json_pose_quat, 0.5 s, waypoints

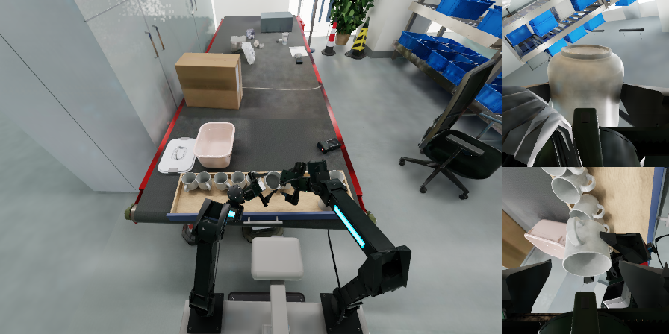R 418 -73 271, 53 55 -64, -84 33 -42, 88. L 457 -19 220, 44 -89 14, 77 45 45, 76. Camera -66 53 959, 64 3 -77, 1 -100 -3
{"right": {"position": [0.418, -0.073, 0.271], "rotation": [0.423, -0.577, 0.698, 0.047], "gripper": 0.088}, "left": {"position": [0.457, -0.019, 0.220], "rotation": [0.715, 0.467, 0.462, -0.239], "gripper": 0.076}}

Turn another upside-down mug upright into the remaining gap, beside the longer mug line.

{"right": {"position": [0.445, -0.024, 0.248], "rotation": [0.424, -0.575, 0.698, 0.050]}, "left": {"position": [0.457, -0.019, 0.223], "rotation": [0.717, 0.465, 0.460, -0.240], "gripper": 0.035}}
